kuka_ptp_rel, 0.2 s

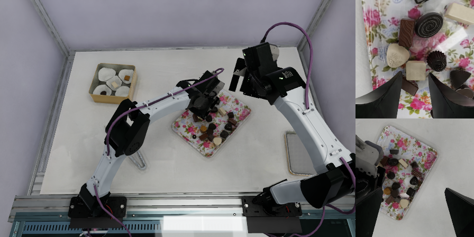R joints 22 79 86 -57 20 31, 327 -216 258, 68 -9 -72, -24 -96 -10, 87. L joints -47 131 107 -37 -3 -7, 364 -77 38, 37 -30 -88, -64 -77 0, 36. Camera -171 0 948, 49 2 -87, 0 -100 -2

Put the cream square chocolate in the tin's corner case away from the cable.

L: PTP_REL {A1 -0.03, A2 0.43, A3 0.18, A4 0.02, A5 -0.16, A6 -0.26}
L: GRIP(35.2)
